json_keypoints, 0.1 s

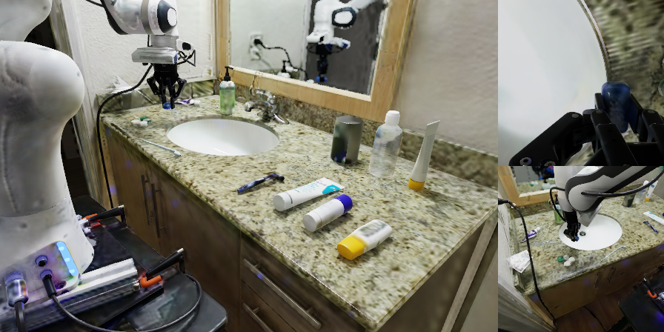R 518 362 75, -2 -1 -100, -53 85 0, 26. Camera -98 -579 373, 66 61 -43, 68 -73 2
{"arm": {"points": [520.6, 363.7, 194.7, 529.8, 343.0, 74.6, 505.8, 381.7, 74.8]}}

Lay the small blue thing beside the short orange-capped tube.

{"arm": {"points": [505.4, 317.1, 198.1, 509.5, 308.2, 78.1, 499.4, 325.9, 78.1]}}
